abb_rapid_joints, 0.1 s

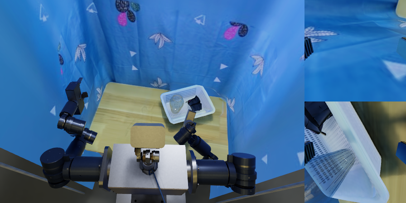R joints 120 -103 36 110 -16 -122 -26, 397 -234 134, 56 -9 -82, -78 29 -56, 92. L joints 31 91 -63 -134 7 127 68, 465 405 406, 93 3 -37, -37 1 -93, 92. Camera -171 -23 1284, 53 2 -85, 3 -100 -1
T_ROB_R: MoveAbsJ [120.5,-103.1,35.8,110.1,-16.0,-122.0,-26.5], vmax, fine, tool0;
T_ROB_R: g_MoveTo 92.0;
T_ROB_L: MoveAbsJ [30.6,90.5,-63.0,-133.6,7.1,126.6,68.3], vmax, fine, tool0;
T_ROB_L: g_MoveTo 92.0;

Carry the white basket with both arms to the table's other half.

T_ROB_R: MoveAbsJ [121.6,-104.8,28.8,97.7,-22.6,-122.7,-35.1], vmax, fine, tool0;
T_ROB_R: g_MoveTo 91.1;
T_ROB_L: MoveAbsJ [31.1,90.1,-63.6,-133.7,6.8,125.9,68.6], vmax, fine, tool0;
T_ROB_L: g_MoveTo 90.9;
